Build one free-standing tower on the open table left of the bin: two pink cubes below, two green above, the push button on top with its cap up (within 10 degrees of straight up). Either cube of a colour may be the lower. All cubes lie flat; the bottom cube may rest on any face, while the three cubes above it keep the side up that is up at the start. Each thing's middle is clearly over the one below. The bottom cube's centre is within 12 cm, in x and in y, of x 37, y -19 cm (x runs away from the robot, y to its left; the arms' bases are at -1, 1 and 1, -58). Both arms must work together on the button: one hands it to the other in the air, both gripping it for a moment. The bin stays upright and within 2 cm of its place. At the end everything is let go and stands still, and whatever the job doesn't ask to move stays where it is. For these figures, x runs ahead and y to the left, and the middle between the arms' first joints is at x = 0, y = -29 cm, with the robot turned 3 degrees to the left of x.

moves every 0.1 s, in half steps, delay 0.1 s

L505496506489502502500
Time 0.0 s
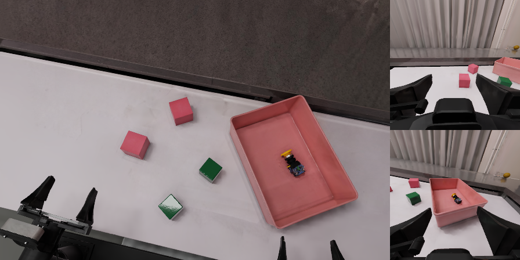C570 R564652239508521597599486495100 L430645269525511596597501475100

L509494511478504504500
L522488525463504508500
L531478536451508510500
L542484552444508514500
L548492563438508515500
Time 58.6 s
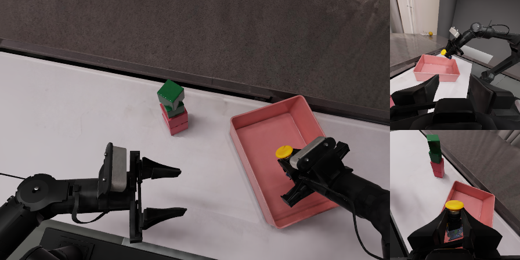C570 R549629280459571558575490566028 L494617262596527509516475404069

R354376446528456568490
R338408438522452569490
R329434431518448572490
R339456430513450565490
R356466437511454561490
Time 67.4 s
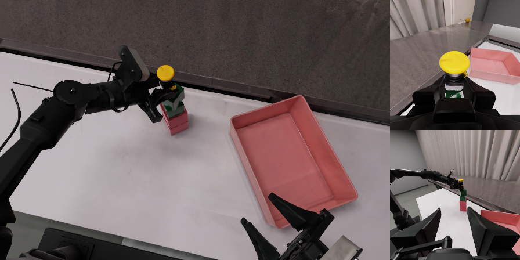C570 R526608253436516575577512563057 L486629324574550544551501414032

L504520501
L503522500
L502524501494500498490
L503524502494500498490
L503524502494500498490
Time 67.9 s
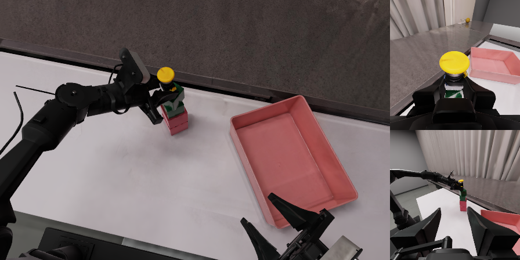C570 R526608253436516575577512563057 L487631324574550545551502414032

L503526502
L503526500
L503528500
L503528500494502498490
L501528498493502500490
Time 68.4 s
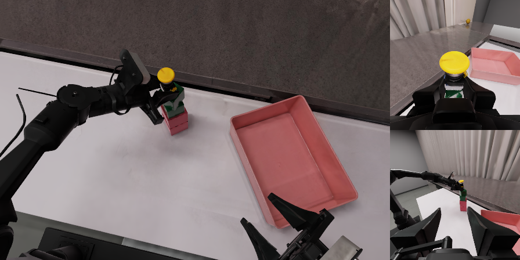C570 R526608253436516575577512563057 L487632325575548546551502414032

L501528498493502500490
L501528498492502501490
L501528498492502501490
L501528498492500501490
L500500500500500500490
L500500500
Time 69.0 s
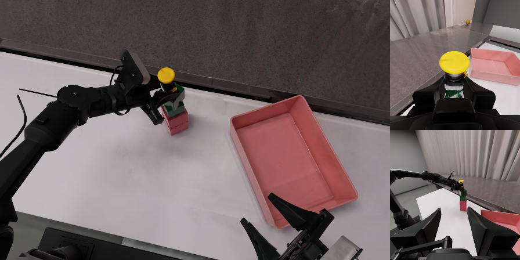C570 R526608253436516575577512563057 L487632325575548546551502414032

hold
hold
L501502498500500500533
L501502498500500500533
L501498498500502500524
L501490498501502498505
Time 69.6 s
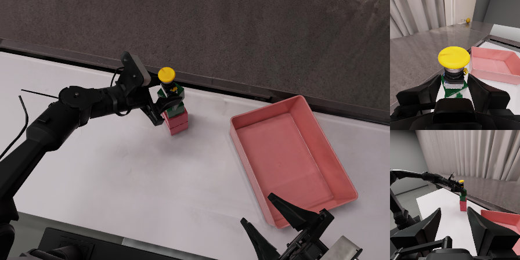C570 R526608253436516575577512563057 L487634324575549545551501414062

L503488500
L502488501
L502488501
L479480488
L458470476
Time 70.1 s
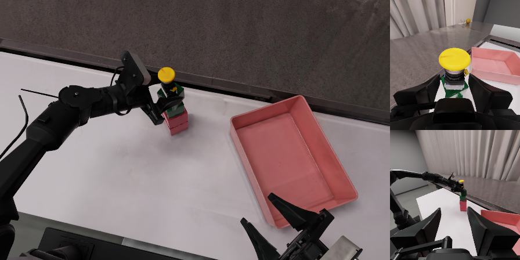C570 R526608253436516575577512563057 L487633325575548545551502414065

L436458459500496500500
L421454449497490500500
L430462453497488500500
L443474460496488499500
L466492476496492499500
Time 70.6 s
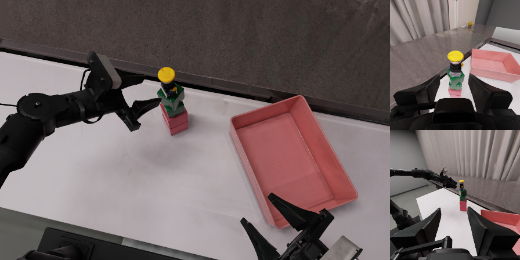C570 R526608253436516575577512563057 L474623318572547551555504417065

L484504488494496501500
L492510497494498501500
L496514499493498500500
L496512499
L497510500
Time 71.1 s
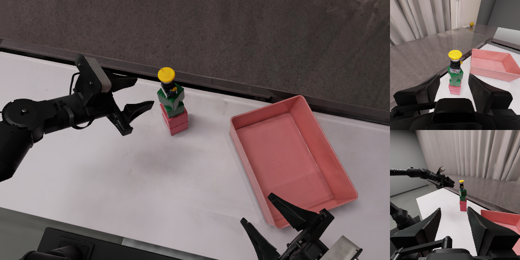C570 R526608253436516575577512563057 L472621315571547552557504418065

L497510500
L497508500
L499506502
L499504502
hold
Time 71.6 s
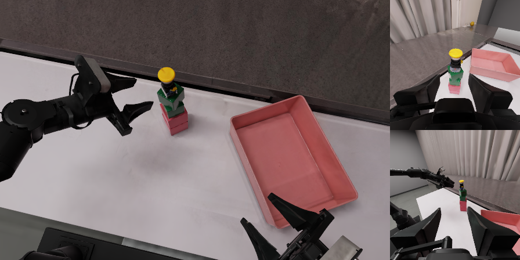C570 R526608253436516575577512563057 L471622315571548551558502418065

hold
hold
hold
hold
hold
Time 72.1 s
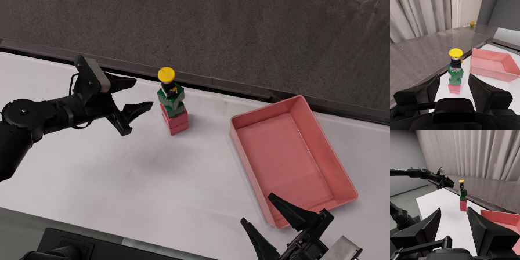C570 R526608253436516575577512563057 L471622315571548551558502418065

hold
hold
hold
hold
hold
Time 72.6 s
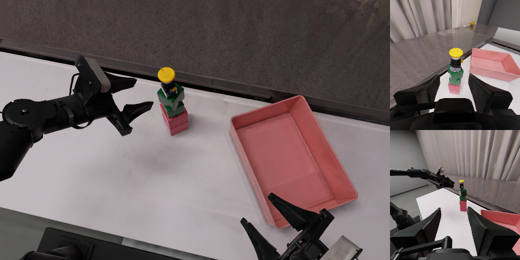C570 R526608253436516575577512563057 L471622315571548551558502418065

done
